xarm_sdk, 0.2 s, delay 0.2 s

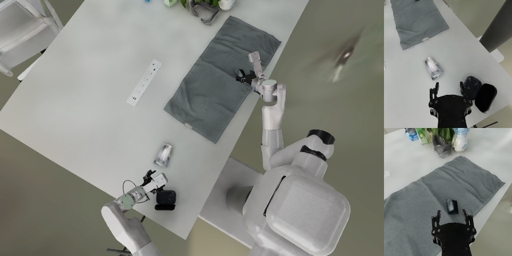R 339 -542 90, 53 -46 -71, -67 -75 -1, 70. L 461 132 103, -16 -55 -82, -88 46 -13, 69. Camera 301 92 1246, 12 -21 -97, -88 -48 0
right.set_servo_cartesian([338.5, -541.8, 89.6, -179.0, -44.7, -42.4])
right.set_gripper_position(850)
left.set_servo_cartesian([460.8, 132.0, 102.5, -170.9, -33.8, -122.7])
left.set_gripper_position(843)

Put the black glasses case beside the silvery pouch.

right.set_servo_cartesian([338.4, -541.9, 89.5, -179.0, -44.7, -42.4])
left.set_servo_cartesian([434.3, 227.0, 108.6, -170.8, -23.4, -146.3])
left.set_gripper_position(850)
